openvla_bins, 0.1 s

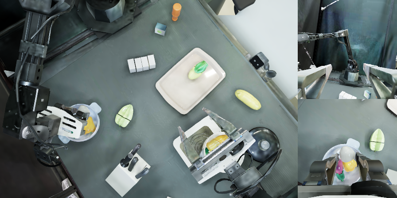R -204 42 675, 29 -6 95, 91 32 -26, 36. L 98 49 488, -61 -79 -9, 79 -61 -2, 60. Camera 758, 0 -21 -98

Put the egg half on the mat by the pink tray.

128 128 127 128 128 128 69 128 128 128 128 128 128 255
